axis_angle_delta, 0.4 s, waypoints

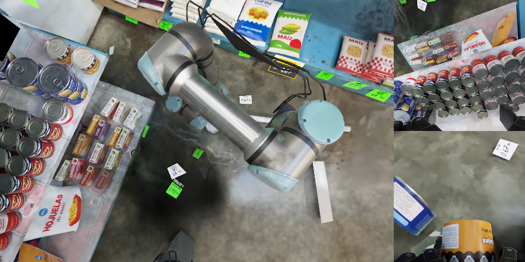R 383 -307 30, -14 -45 -88, -95 31 0, 66. L 373 367 918, 47 1 -88, -1 100 0, 87. Camera 153 -4 1340, 11 -13 -99, -77 -64 0

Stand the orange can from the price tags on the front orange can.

right position: -0.1 0.1 0.6; gripper: 2.6
left gripper: 8.8
